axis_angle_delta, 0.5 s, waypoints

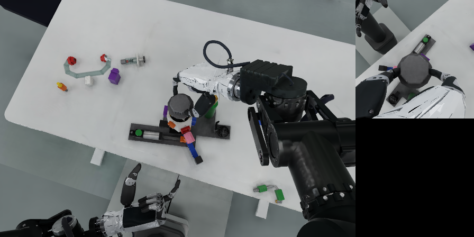R 417 50 225, -41 32 -86, 62 79 -1, 43, tips 0 97 197, -1 169 206, -11 117 143, -31 122 144, -48 129 144. L 246 41 166, 98 -6 19, 1 -95 -32, 92, tips 25 75 196, 26 189 207, 31 119 145, 50 121 142, 66 128 140. Camera 241 -21 760, 25 12 -96, 36 -93 -2

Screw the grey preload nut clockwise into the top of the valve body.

right position: 0.1 -0.1 -0.8; rotation: 0.55 0.77 -0.31 3.7; gripper: 0.0; thumb: 0.0 0.0 0.0
left position: 0.0 0.0 0.0; rotation: 0.11 -0.96 0.26 0.1; gripper: 9.5; thumb: 0.0 0.1 0.0; index: 0.0 -0.1 0.0; ring: 0.0 0.0 0.0
